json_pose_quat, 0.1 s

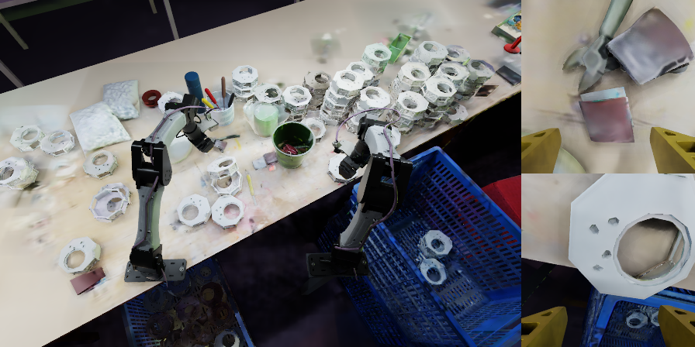R 331 -402 89, 0 1 -100, 65 -76 0, 65. L 505 183 43, 14 -19 -97, -75 -66 2, 66. Camera -183 -30 979, 50 -2 -87, -4 -100 1
{"right": {"position": [0.331, -0.402, 0.089], "rotation": [0.003, -0.939, -0.344, -0.001], "gripper": 0.065}, "left": {"position": [0.505, 0.183, 0.043], "rotation": [0.058, 0.905, -0.410, 0.103], "gripper": 0.066}}

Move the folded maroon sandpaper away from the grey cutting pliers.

{"right": {"position": [0.331, -0.402, 0.087], "rotation": [0.004, -0.939, -0.343, 0.001], "gripper": 0.066}, "left": {"position": [0.501, 0.183, 0.027], "rotation": [0.049, 0.925, -0.359, 0.112], "gripper": 0.063}}
